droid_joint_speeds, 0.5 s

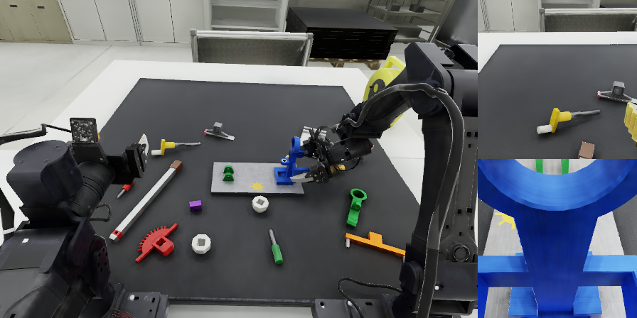R joints 0 128 72 -39 -62 -94, 361 -117 52, -2 88 -47, 100 2 0, 80. L joints 9 1 0 -2 7 0, 245 273 213, 100 -1 -4, -1 -100 1, 88. Camera -155 38 522, 76 -1 -65, 2 -100 4

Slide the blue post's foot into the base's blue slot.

[0.04, 0.00, -0.01, 0.06, 0.00, 0.08, 0.56, 0.00, 0.00, 0.00, 0.00, 0.00, 0.00, 0.00]
